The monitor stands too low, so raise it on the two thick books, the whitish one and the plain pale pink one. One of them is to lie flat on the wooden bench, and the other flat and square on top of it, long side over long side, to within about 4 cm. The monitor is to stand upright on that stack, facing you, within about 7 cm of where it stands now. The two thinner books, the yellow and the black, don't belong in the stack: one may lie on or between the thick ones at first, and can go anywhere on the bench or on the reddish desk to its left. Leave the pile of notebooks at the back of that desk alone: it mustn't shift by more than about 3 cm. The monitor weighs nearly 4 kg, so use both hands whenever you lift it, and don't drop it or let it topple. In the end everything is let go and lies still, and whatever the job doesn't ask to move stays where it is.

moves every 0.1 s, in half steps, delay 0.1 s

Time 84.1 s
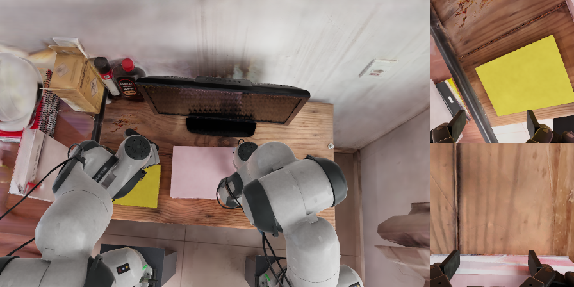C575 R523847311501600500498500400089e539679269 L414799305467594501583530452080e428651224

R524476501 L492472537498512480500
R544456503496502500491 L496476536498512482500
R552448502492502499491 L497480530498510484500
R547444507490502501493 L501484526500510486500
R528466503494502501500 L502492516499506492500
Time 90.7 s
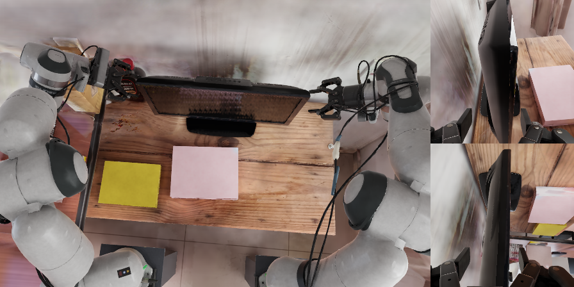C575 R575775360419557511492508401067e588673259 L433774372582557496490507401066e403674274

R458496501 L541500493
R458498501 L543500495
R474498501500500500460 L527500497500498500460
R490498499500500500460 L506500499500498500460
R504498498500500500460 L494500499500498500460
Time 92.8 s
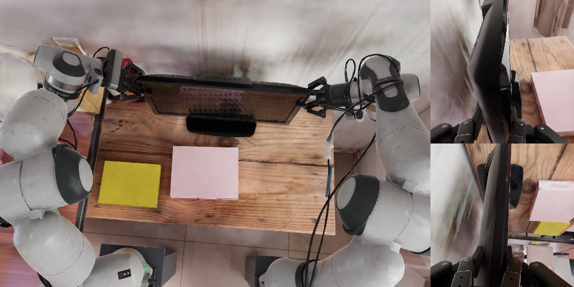C575 R566774361420558511492508401035e584671258 L442774371581559498492508401039e407670272

R496438498 L503438494
R498442498 L505440494
R500448498 L507448495
R500454498 L507454495
R500454496 L507454495
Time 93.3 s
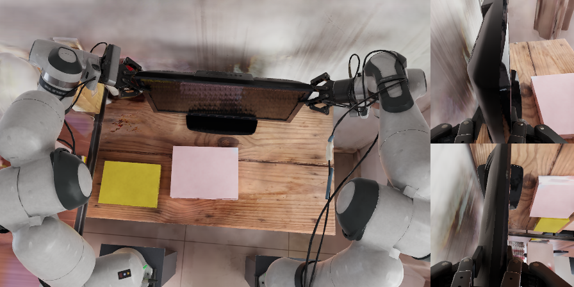C575 R567767361420559511492508401035e583668256 L442767371581559498492508401039e408668269

R498458498 L505458494
R498462498 L504460496
R498468498 L504468496
R498470498 L504470496
R496472496 L505472494
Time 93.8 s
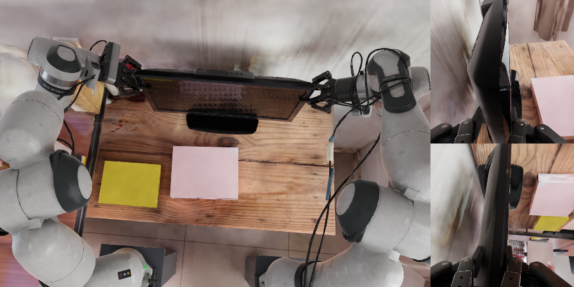C575 R567764361420559511492508401035e583668255 L442764371581559498492508401039e408667268

R496472498 L502472496
R496472498 L502472496
R496472498 L502476496
R496478498 L502486496
R496490498 L502498496
R496496500
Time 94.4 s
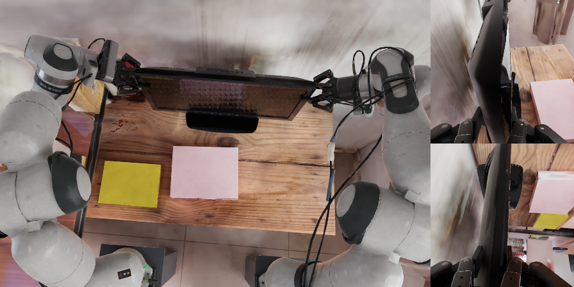C575 R568761361419558511492508401035e582667254 L443761370582558497491507401039e408666267

R496494500
R496494502
R498496500
R496496500
hold
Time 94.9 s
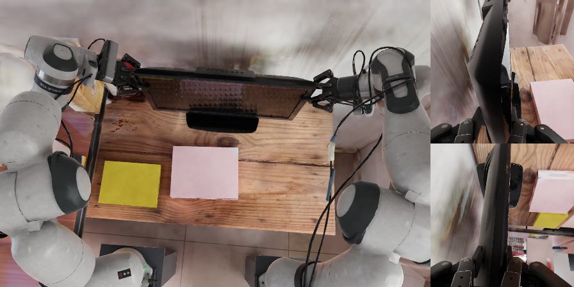C575 R567761361419557511492508401035e583667254 L443761370582557497491508401039e408666267

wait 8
R504498500 L510500499
R512498499 L518500498
R526500499 L530500497
R532500498 L539500494
R545502497 L549500494
R551500498 L557500494
R563500497 L567502494498498500490
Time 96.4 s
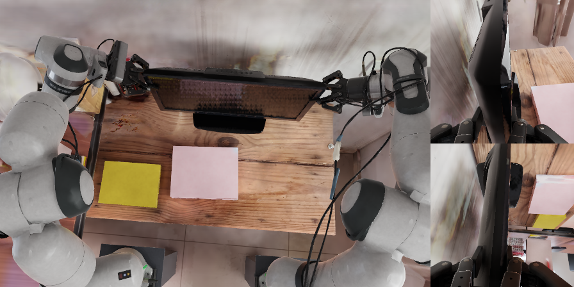C575 R576761360419557512492508401035e585669254 L451761370582557497491508401039e410665266

R569502498498500500490 L573502492
R540502499 L545500493
R538502500 L545498497
R546500501 L551498498
R544500499 L551500498
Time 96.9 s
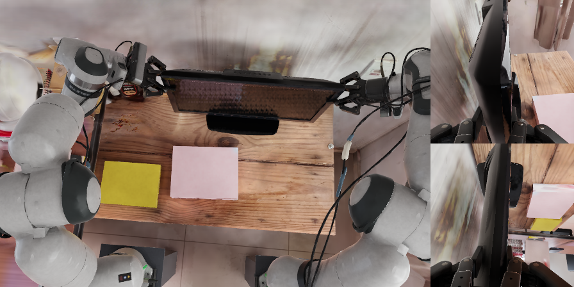C575 R590761359419557511492508401035e591673256 L465761368582557497491507401039e414664265

R553502496 L559500495
R548502499 L555498494498498502490
R536502502 L541498497
R549502495498500500490 L555500492
R551502494 L558502488
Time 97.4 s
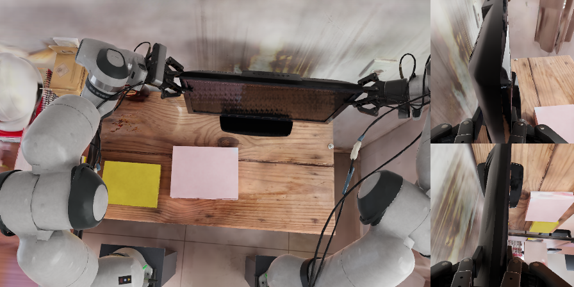C575 R603761358419557511492507401035e597678258 L478761367582558497491507401039e418663264

R539502496 L545500493
R547502491 L552498488
R548502487 L554498484
R537502490 L544498487
R544502481498500502490 L551498480498498500490
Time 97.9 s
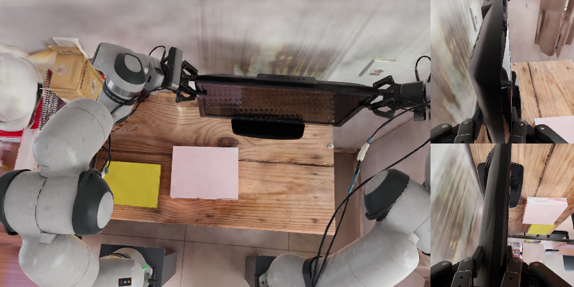C575 R616761355419558511492507401035e602683259 L491761364582558497491507401039e421663263

R543502479 L549498475
R534502486 L540498480
R539502474 L547498475
R538502470 L544498469
R527502477 L533498474
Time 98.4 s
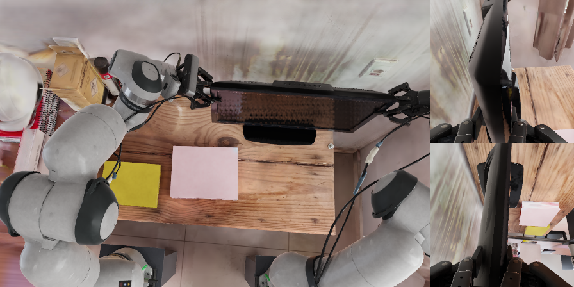C575 R627761349419557510492507401035e607687258 L502761358582557496491506401039e424661260

R532502467498500500490 L538498464
R529502461 L535498460498498500490
R520502470 L528498467
R521502456 L529496459
R517504454498500502490 L524496452
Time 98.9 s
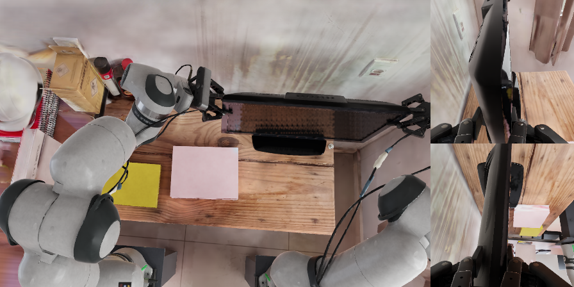C575 R636760339419558510492506400035e610687255 L511761348582557496492505400039e427658254

R510504463 L519498460
R511502453 L519498454
R506502450 L516496451
R501502458 L509496461
R502502448 L510496449
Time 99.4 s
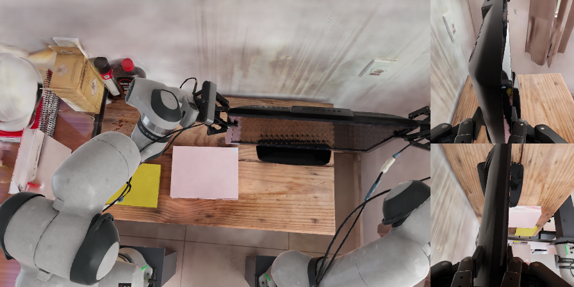C575 R640761328419557509493506400035e611684251 L514761336582557496492505400039e428655246

R500502448 L508496451500498502490
R497502457 L505498458
R496502449 L506496450
R494502449498500500490 L504496450
R493504457 L501496460
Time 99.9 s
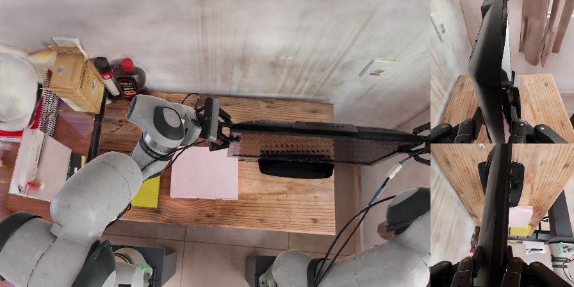C575 R641760316419557509493506400035e609678246 L516761324582558496492504400039e428653236

R494502445 L504496450
R496502445 L504494450
R493504455 L503494458
R494502445 L504494450498500500490
R494502445 L504494450
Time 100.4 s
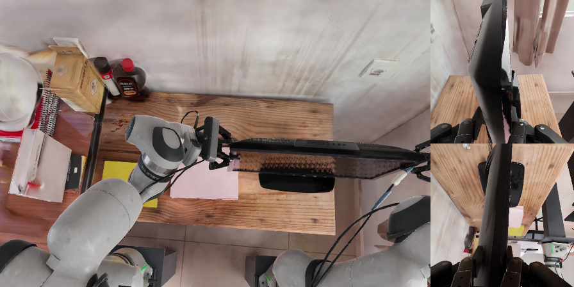C575 R641761303419557509493505400035e606673241 L516761310581558496492504400039e428651224

R493502455 L505494458
R496504447496500502490 L506496450
R494506449 L503498452
R493514441 L502506444
R493518439 L504510444
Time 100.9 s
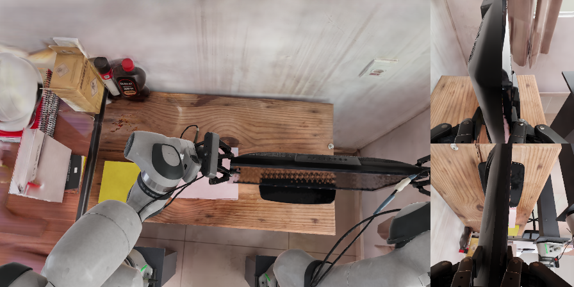C575 R641761291418557508493505400035e605670237 L516762298581558495492503400039e427651215

R494524461 L504516466500498498490
R493530475 L504522480
R494532483 L505522491
R496532485 L506522497
R497526492 L506516503
